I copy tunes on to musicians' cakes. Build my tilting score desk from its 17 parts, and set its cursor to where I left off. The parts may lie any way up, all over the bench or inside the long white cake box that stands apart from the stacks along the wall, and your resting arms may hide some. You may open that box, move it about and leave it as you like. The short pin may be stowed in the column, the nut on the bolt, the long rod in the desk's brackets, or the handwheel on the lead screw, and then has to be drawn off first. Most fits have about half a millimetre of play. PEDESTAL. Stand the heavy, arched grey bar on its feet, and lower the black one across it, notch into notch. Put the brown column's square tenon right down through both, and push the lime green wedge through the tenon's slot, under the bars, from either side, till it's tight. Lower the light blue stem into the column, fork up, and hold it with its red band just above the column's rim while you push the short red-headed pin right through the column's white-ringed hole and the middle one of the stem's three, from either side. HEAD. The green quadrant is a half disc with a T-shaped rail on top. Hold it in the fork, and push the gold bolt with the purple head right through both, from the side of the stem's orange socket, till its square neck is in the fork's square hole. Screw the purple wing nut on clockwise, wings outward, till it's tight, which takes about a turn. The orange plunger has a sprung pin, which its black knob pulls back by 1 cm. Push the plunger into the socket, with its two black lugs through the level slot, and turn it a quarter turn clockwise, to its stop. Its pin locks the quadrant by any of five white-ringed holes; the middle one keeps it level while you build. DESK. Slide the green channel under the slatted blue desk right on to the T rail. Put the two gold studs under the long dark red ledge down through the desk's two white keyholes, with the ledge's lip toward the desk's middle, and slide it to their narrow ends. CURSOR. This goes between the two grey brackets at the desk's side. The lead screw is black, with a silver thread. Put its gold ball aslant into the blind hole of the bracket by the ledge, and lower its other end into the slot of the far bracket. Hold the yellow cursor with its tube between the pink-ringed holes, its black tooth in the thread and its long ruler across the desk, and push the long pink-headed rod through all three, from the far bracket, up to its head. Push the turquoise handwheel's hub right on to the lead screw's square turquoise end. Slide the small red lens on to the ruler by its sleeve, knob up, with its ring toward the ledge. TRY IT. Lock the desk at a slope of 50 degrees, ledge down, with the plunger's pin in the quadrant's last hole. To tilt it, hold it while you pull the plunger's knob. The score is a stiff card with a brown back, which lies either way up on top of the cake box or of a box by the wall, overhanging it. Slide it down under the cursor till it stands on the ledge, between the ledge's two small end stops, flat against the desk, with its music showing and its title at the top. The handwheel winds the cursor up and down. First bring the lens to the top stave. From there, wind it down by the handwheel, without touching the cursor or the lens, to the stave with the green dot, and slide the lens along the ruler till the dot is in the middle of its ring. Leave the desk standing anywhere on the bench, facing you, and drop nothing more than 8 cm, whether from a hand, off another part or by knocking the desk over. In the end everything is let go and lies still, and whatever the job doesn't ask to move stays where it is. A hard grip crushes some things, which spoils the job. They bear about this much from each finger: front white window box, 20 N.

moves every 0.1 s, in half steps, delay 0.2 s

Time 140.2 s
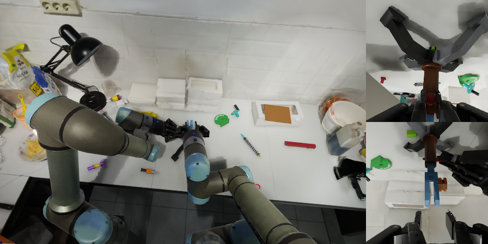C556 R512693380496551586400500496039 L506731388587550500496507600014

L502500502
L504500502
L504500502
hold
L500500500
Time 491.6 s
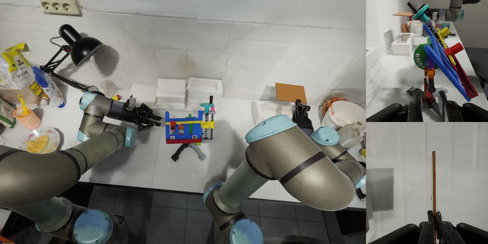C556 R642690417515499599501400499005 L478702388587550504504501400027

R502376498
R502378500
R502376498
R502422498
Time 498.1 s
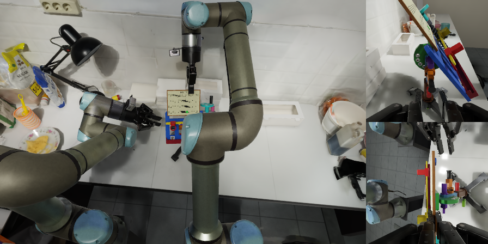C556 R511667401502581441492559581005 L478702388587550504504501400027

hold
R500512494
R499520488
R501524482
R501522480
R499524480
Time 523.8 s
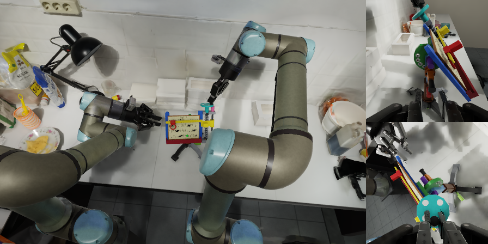C556 R533675396458583465549554568014 L478702388587550504504501400027

R493514518
R487512517
R485512515
R479508511
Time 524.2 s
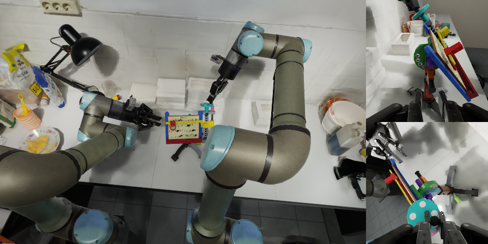C556 R532678400458583465549554568014 L478702388587550504504501400027

R478506509
R476502503
R476500501
R476496495
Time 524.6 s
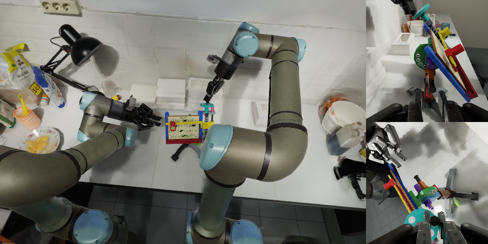C556 R528679401458583465549554568014 L478702388587550504504501400027

R478494491
R481490487
R483488485
R489486483
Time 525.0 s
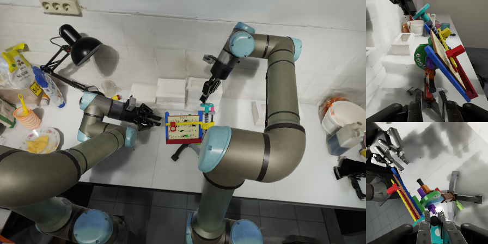C556 R524678400458583465549554568014 L478702388587550504504501400027

R491486480
R497484480
R501484480
R509484482
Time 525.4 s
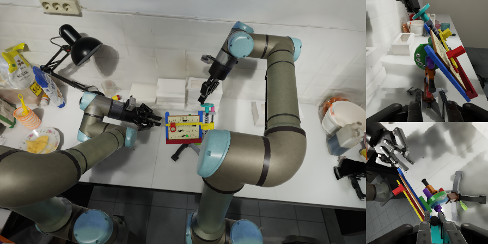C556 R522676397458583465549554568014 L478702388587550504504501400027

R513486483
R517490485
R515492489
R516494491
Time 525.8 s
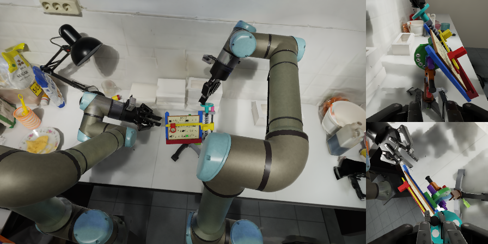C556 R524673394458583465549554568014 L478702388587550504504501400027

R514496495
R516496497
R514498497
R512498497
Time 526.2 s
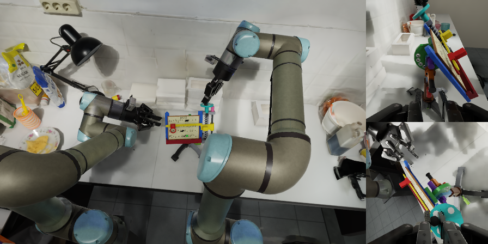C556 R526673393458583465549554568014 L478702388587550504504501400027

R510498500
R510500502
R510500502
R510500502
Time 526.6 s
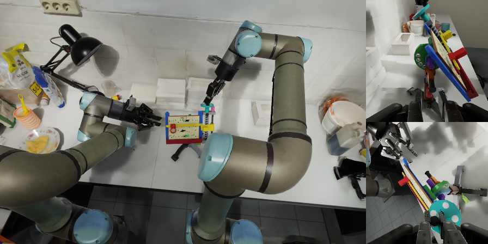C556 R528673393458583465549554568014 L478702388587550504504501400027

R510500502
R508502502
R506502502
R506502502
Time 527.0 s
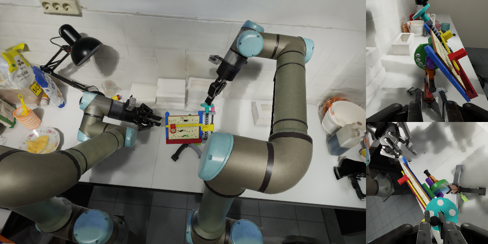C556 R530673393458583465549554568014 L478702388587550504504501400027

R506502504
R506502504
R506502504
R506502504
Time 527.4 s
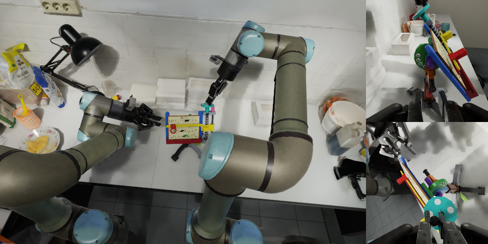C556 R530673394458583465549554568014 L478702388587550504504501400027

R506502504
R506502504
R506502504
R506504504
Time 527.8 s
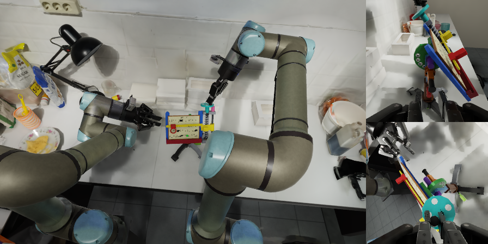C556 R531673394458583465549554568014 L478702388587550504504501400027

R504502504
R504502502
hold
hold
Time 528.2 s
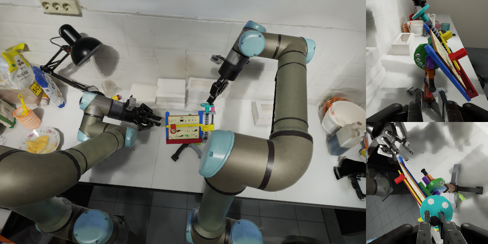C556 R532674395458583465549554568014 L478702388587550504504501400027

R504504506
R509510514
R509514520
R505514520
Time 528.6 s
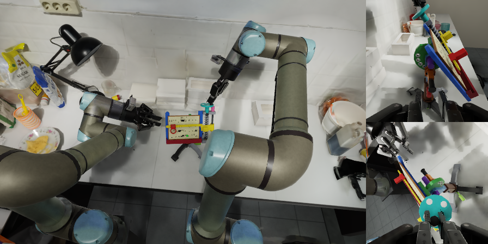C556 R532675395458583465549554568014 L478702388587550504504501400027

R499514520
R493514520
R487512517
R483510515
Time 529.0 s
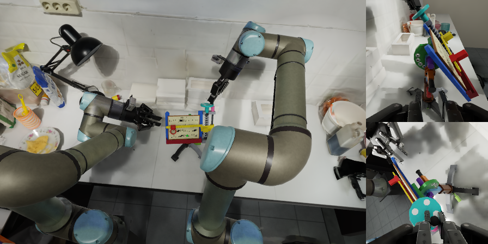C556 R532677399458583465549554568014 L478702388587550504504501400027

R481508511
R476506509
R476504503
R474502501
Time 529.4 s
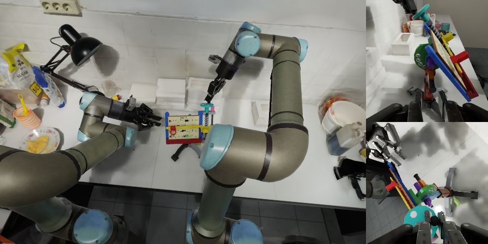C556 R529679401458583465549554568014 L478702388587550504504501400027

R476498497
R476494493
R481490487
R483488485
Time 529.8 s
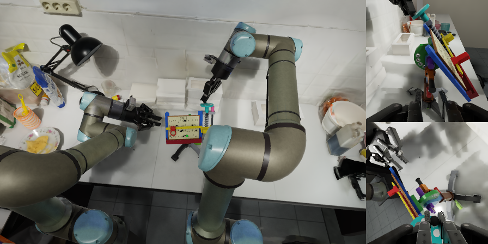C556 R525679401458583464549554568014 L478702388587550504504501400027

R487486483
R489486481
R497484480
R501484480
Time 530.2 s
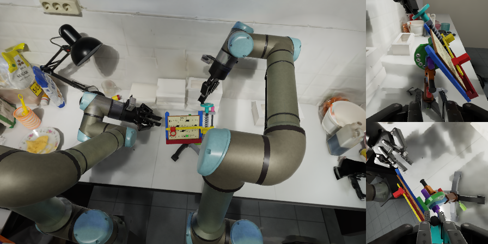C556 R522677398458583465549554568014 L478702388587550504504501400027

R507484482
R511486481
R517488485
R519490487
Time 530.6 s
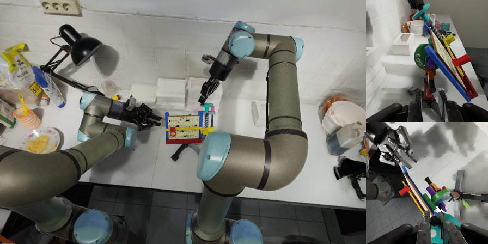C556 R523674395458583465549554568014 L478702388587550504504501400027

R524494491
R524496493
R524498499
R524500503
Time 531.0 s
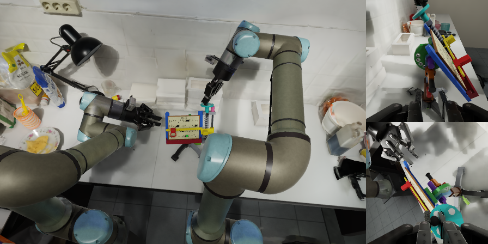C556 R527673393458583465549554568014 L478702388587550504504501400027

R522504507
R523508511
R517510515
R515512517
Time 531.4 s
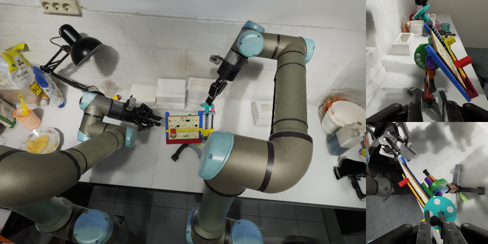C556 R531674394458583465549554568014 L478702388587550504504501400027

R507508512
R505508512
R503508512
R501510514
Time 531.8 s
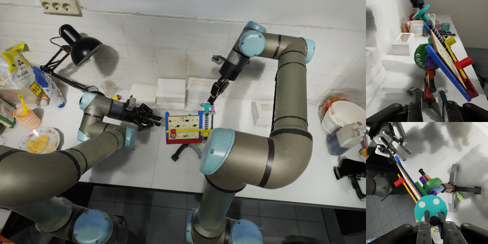C556 R533675396458583465549554568014 L478702388587550504504501400027

R499508512
R495508512
R495506510
R494506508
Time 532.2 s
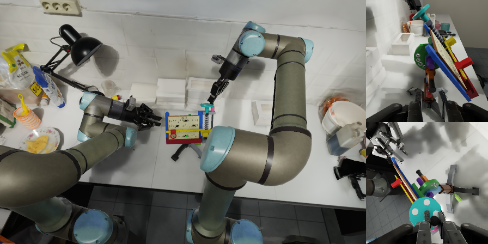C556 R533677398458583465549554568014 L478702388587550504504501400027

R494504508
R494504506
R494504506
R494504504
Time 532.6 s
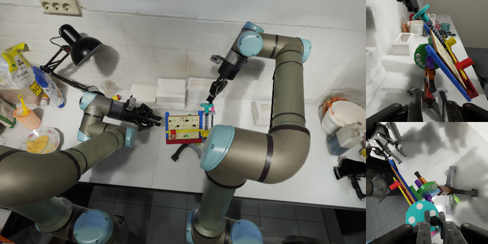C556 R532678400458583465549554568014 L478702388587550504504501400027

R492504504
R494502504
R496502504
R496502504
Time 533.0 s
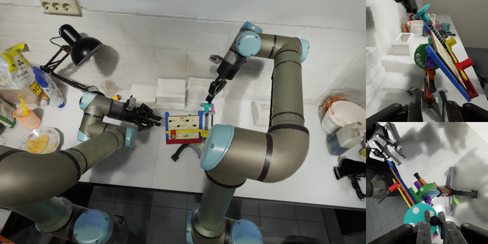C556 R531678400458583465549554568014 L478702388587550504504501400027

R494502502
R492502502
R494500502
R494502502
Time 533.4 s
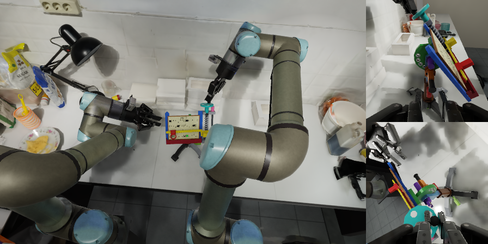C556 R530679401458584465549554568014 L478702388587550504504501400027

R494502502
R492502500
R494502500
R494502500
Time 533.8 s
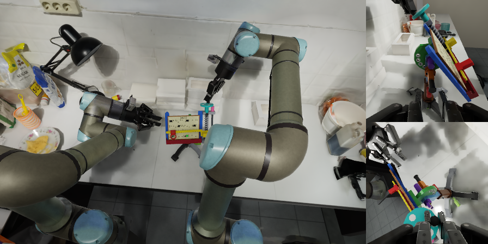C556 R529679401458584465549554568014 L478702388587550504504501400027

R496500502
hold
hold
hold
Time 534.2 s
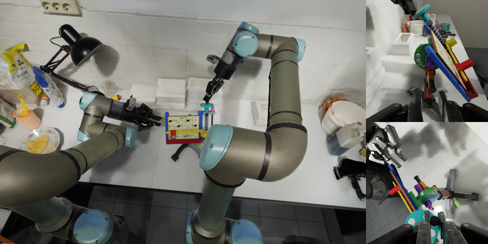C556 R528679401458584465549554568014 L478702388587550504504501400027

hold
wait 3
R500500500500500500514
R500500500500500500510
R500500500500500500510
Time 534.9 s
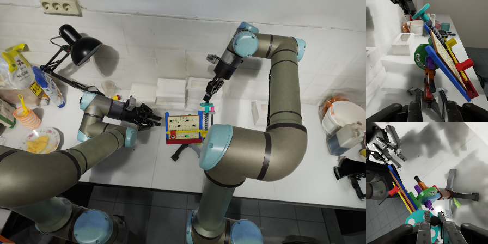C556 R528679401458583465549554568014 L478702388587550504504501400027

R502498500
hold
hold
R504494502
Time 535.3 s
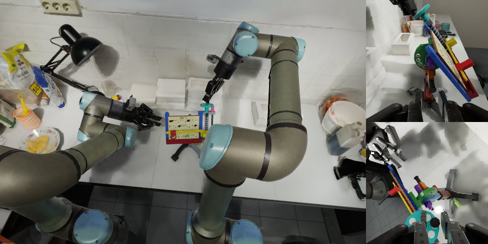C556 R528679401458583465549554568024 L478702388587550504504501400027

R508488506
R512476509
R517470513
R521434517
R525406519
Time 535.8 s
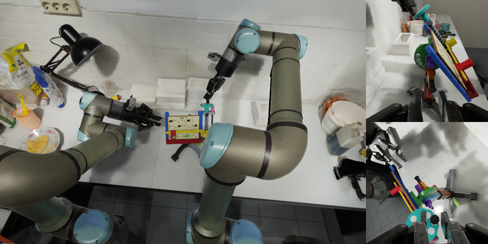C556 R530675403458583465549554568024 L478702388587550504504501400027

R517426513
R508472506
hold
hold
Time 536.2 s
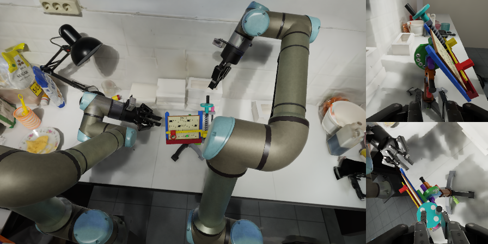C556 R533663405458583465549554568024 L478702388587550504504501400027

R534500504
R617502510
R715502507500500498500
R774502492
R763500471
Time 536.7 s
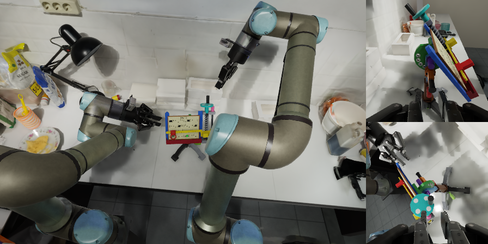C556 R551663407458584465549554568024 L478702388587550504504501400027

R689500469
R587500480
R522500495
hold
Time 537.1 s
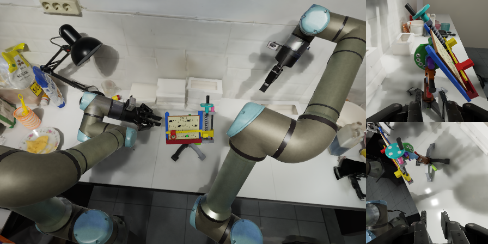C556 R588664402458584465550553568024 L478702388587550504504501400027

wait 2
L500464500
L500428498
L500400500
L500402500
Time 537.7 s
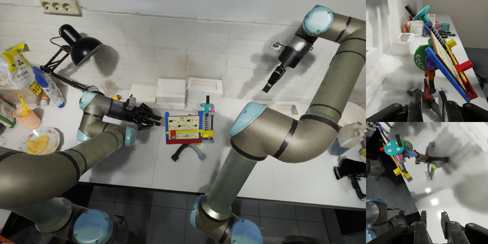C556 R588664402458584465550554568024 L478696387587550504504501400027

L502400500
L500400500
L500400500
L500402500
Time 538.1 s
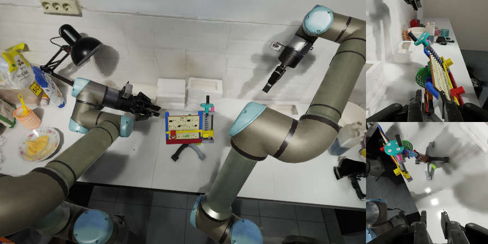C556 R588664402458584465550554568024 L478678387587550504504501400027

L500400498
L500400500
L500436500
L500474500
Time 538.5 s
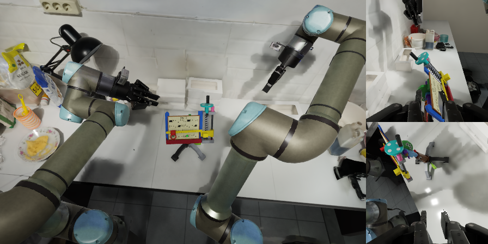C556 R588664402458584465550554568024 L478660387587550504504501400027

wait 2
L504504498502502502500
L514516497506506510500
L526532493513514519500
L535546488519522529500
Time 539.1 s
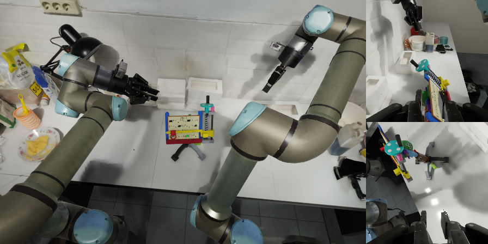C556 R588664402458584465550554568024 L479658387586551503503502400027

L541556482526530537500
L545564476532538542500
L543568470536548548500
L536566466539556552500
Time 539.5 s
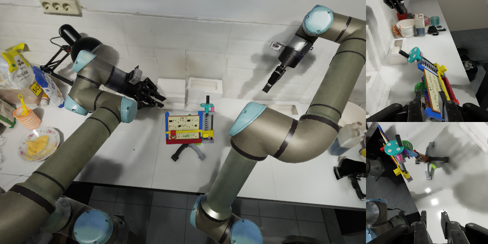C556 R588664402458584465550554568024 L486668384573569498483516403027

L530560464541562554500
L522550465541568554500
L514538469541572554500
L509524474541574554500
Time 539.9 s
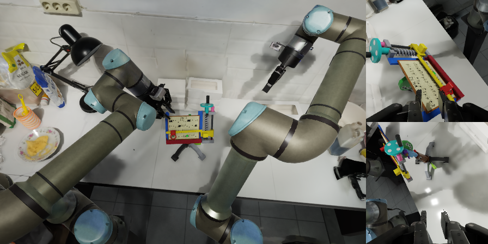C556 R588664402458584465550554568024 L492680378544590496441525423027

L505512480539572550500
L503500486534568546500
L504490492528560541500
L504486494524552535500
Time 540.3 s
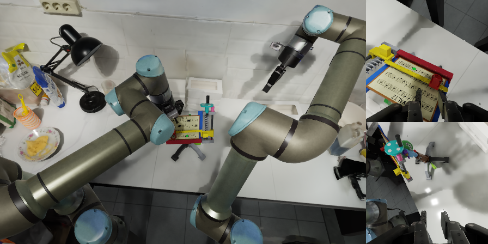C556 R588664402458584465550554568024 L493683374512599507408514464027

L504486496517540525500
L504490498511524515500
L502494500504510506500
hold
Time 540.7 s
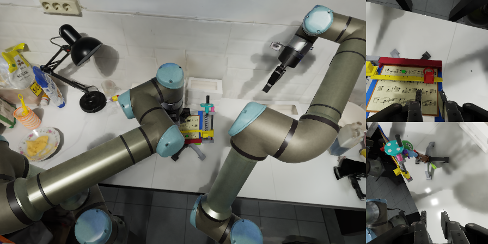C556 R588664402458584465550554568024 L494681373498598518400499491027

hold
hold
hold
L502510494
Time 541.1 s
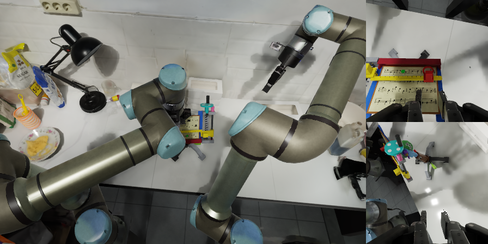C556 R588664402458584465550554568024 L494681373497598518400499492027

L502520490502500500500
L501530486
L500524490
L500524490504500500500
L502520490
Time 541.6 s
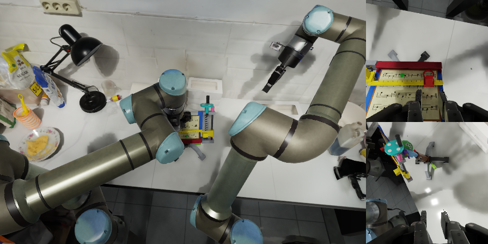C556 R588664402458584465550554568024 L494685371497598519400499492027

L502522490
L502518492
L500518492502500500500
L500512494
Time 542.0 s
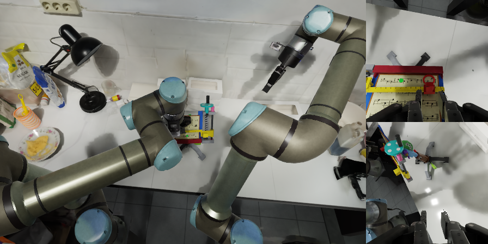C556 R588664402458584465550554568024 L494689369497598521400499492027

L500512498
L500512502
L500514502
L500514502
